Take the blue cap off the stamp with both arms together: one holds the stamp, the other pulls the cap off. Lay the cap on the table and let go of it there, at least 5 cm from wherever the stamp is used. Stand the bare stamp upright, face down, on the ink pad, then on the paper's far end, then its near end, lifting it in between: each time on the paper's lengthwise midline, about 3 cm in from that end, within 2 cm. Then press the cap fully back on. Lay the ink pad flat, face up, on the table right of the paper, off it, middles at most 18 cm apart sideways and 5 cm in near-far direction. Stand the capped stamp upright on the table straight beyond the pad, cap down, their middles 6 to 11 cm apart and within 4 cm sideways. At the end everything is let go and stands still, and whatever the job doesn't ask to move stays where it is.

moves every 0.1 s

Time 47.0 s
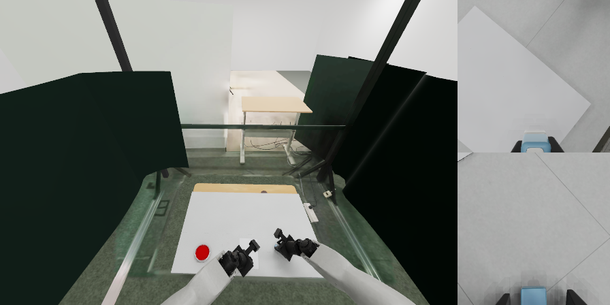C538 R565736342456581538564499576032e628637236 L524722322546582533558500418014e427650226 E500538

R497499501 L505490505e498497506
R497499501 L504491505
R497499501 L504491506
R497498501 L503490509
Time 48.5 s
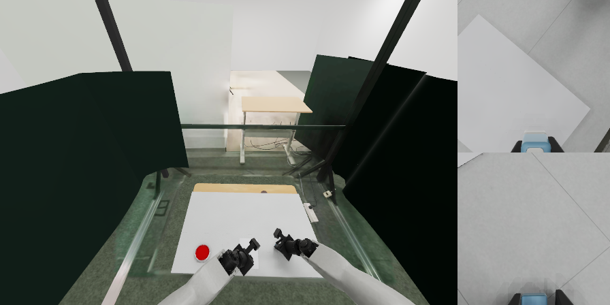C538 R564736343455581538564499577018e628637236 L525720323547582533558500419014e427650228 E500538

R500501500500500500494
hold
R501502500500501500493
R501502500500501499494
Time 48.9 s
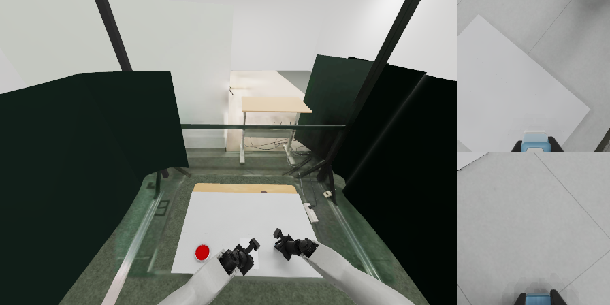C538 R564736343454580538563499577014e628637236 L525720323547582533558500419014e427650228 E500538

R501500499500501499495 L498497502498498497490e496497503
R501498499500501499495 L496496504496496493490e495497501
R500484499499501501495 L491494509495494489490
R500471499 L487495510493493487490
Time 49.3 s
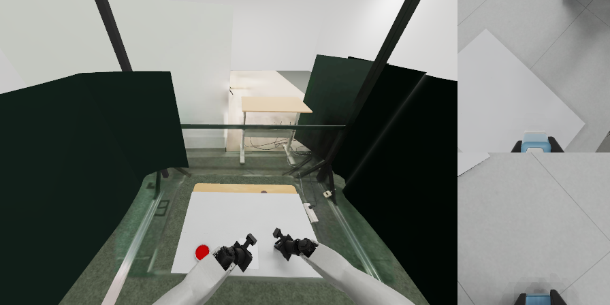C538 R563734342455581538564499577013e628637236 L524716326556576533562488423014e426649227 E500538

R495471500497503508490 L487497507492493487490
R493480501494506512490 L489500503491493487490
R487487500492508515490 L490498503491493486490
R481490496491507517490 L490497505492493486490
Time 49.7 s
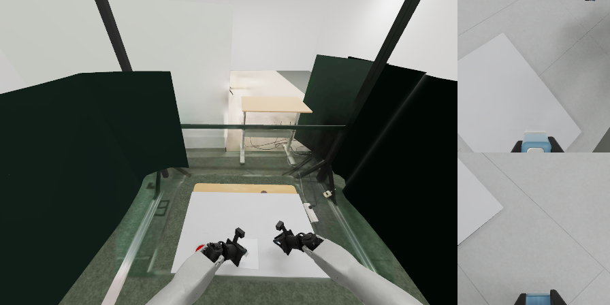C538 R559724344444575537569517571013e629636234 L519715329567568531565466432014e425650224 E500538

R480492494491507517490 L491496506492493486490
R482492496492508516490 L492497505491492485490
R483490499492508516490 L492497505492492485490
R482490498492507517490 L492497505492493486490
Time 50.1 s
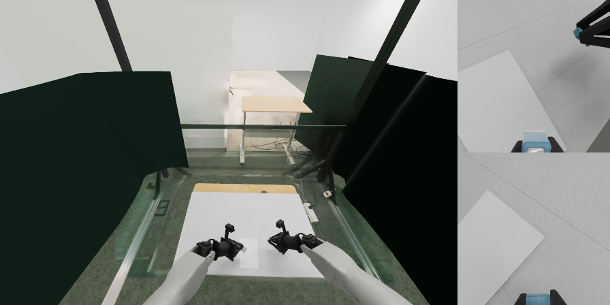C538 R552721343432564535569541560013e625640232 L515712333577555532563446445014e427650222 E500538

R481489498492507517490 L492497505491493486490
R482490498491508517490 L492496506492493486490
R482490498491508517490e480511490 L492496506492493485490
R482490498492507517490 L492497505491493485490
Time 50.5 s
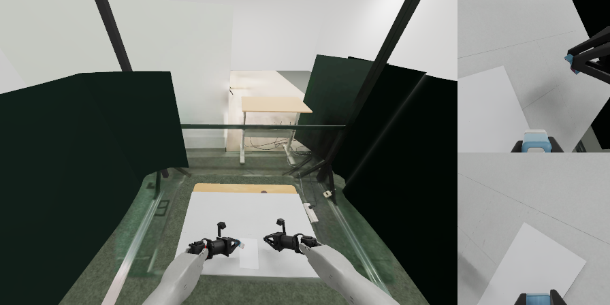C538 R546716344422550537562563547013e618644230 L511710337583542536554428458014e430652220 E500538

R480491496492507517490 L492496506491492486490
R481490497491507517490 L492496506492493486490
R481489498491508517490 L493496505492493485490
R482489499492508517490 L492497505491493485490
